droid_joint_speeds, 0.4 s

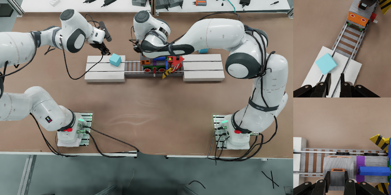R joints 45 30 13 -89 -17 122 63, 420 51 218, 14 -1 -99, 4 -100 1, 29. L joints -46 -22 19 -151 -5 143 39, 398 280 264, 14 -28 -95, -90 -43 0, 21. Camera -248 14 1157, 36 2 -93, 1 -100 -2

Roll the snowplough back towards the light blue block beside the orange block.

[0.00, 0.00, 0.00, 0.00, 0.00, 0.00, 0.00, 0.67, 0.08, 0.04, -0.27, -0.13, 0.10, 0.28, -0.47, 0.59]
